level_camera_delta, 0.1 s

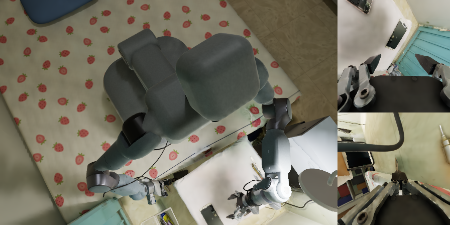R 49 1448 -113, 75 64 19, -62 77 -14, 2. L 290 1134 -228, -47 79 -39, -29 -55 -78, 92. Camera 1516, 0 98 22, 100 0 0

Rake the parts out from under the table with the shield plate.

R474495487498494506498 L500500500500500500501
